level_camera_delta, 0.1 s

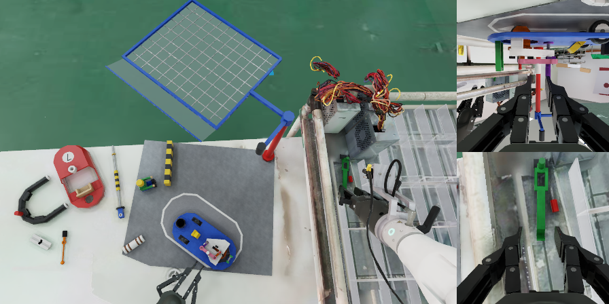R 364 747 165, 9 85 52, 99 -2 -14, 38. L -53 831 -38, 53 34 77, -82 1 57, 17. Camera 918, 4 94 34, 100 -4 0

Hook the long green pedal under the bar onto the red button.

R502501499500501500498 L500500500500500500501
